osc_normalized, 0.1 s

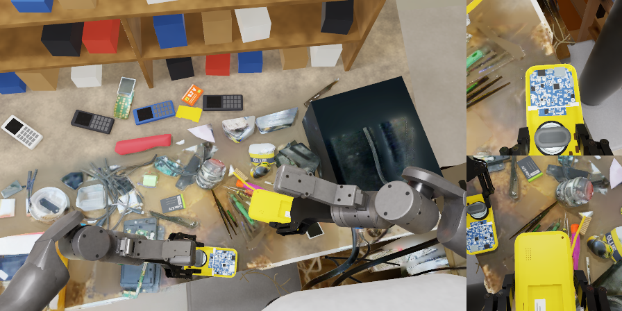R 271 -21 159, 22 60 -76, 94 -35 0, 60. L 206 153 36, -12 -69 -71, -98 18 0, 47. Camera 132 83 931, 31 -3 -95, -11 -99 0

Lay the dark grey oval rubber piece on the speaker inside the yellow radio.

[0.000, 0.000, 0.000, 0.000, 0.000, 0.000, -0.37, -0.003, 0.001, 0.025, 0.006, 0.004, -0.005, -1.00]
